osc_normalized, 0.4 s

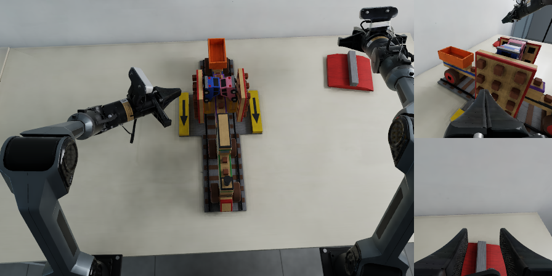R 615 -436 159, 84 -20 -50, -13 -98 16, 43. L 446 106 132, 49 -83 -25, -86 -51 2, 0. Camera -25 34 827, 43 -1 -90, -3 -100 0

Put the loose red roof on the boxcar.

[-0.042, -0.002, -0.125, 0.194, 0.160, -0.022, 0.11, 0.000, 0.000, 0.000, 0.000, 0.000, 0.000, 1.00]
